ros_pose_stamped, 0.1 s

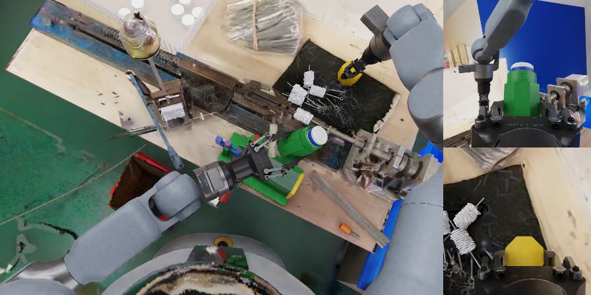R 652 -353 37, 12 11 -99, 68 -74 0, 58. L 358 -163 230, 47 -87 -12, -88 -45 -15, 58. Camera 116 -6 1044, 27 2 -96, 7 -100 0
right_pose: {position: {x: 0.6519, y: -0.3528, z: 0.0366}, orientation: {x: -0.928, y: -0.362, z: -0.078, w: 0.031}}
right_gripper: {position: 0.0578}
left_pose: {position: {x: 0.3576, y: -0.1627, z: 0.2303}, orientation: {x: 0.610, y: -0.431, z: 0.596, w: 0.295}}
left_gripper: {position: 0.0580}

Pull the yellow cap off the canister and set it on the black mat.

right_pose: {position: {x: 0.6519, y: -0.3528, z: 0.0366}, orientation: {x: -0.928, y: -0.363, z: -0.079, w: 0.030}}
right_gripper: {position: 0.0499}
left_pose: {position: {x: 0.3579, y: -0.1626, z: 0.2302}, orientation: {x: 0.610, y: -0.432, z: 0.595, w: 0.294}}
left_gripper: {position: 0.0472}
